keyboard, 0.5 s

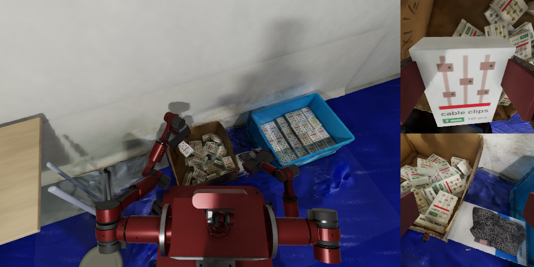R 253 1233 574, -39 62 68, 82 -10 57, 92. L -141 1263 658, 16 98 -8, 72 -6 69, 56. Camera 1555, -2 86 51, 100 2 0

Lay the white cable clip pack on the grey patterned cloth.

R> a100 f3 s2 k8 q12 l1 x1 L> d136 f6 s18 q5 x6
